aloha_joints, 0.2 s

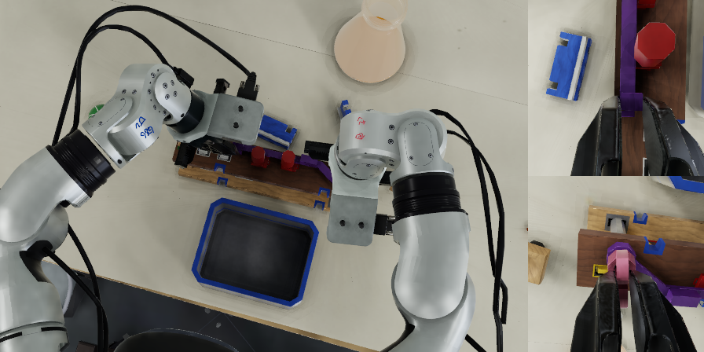R joints -101 -37 86 56 1 -77 79, 322 -99 114, -1 1 -100, -10 100 1, 7. L joints -84 44 -66 25 -28 28 -66, 346 49 92, -2 -50 -87, -100 3 0, 12. Camera 102 -44 918, 25 6 -97, 22 -98 0
[-1.466, 0.770, -1.155, 0.436, -0.485, 0.489, -1.147, 0.14, -1.768, -0.653, 1.504, 0.984, 0.016, -1.347, 1.384, 0.09]

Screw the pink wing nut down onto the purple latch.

[-1.461, 0.765, -1.158, 0.440, -0.484, 0.489, -1.147, 0.00, -1.766, -0.699, 1.523, 0.885, 0.058, -1.186, 1.405, 0.08]
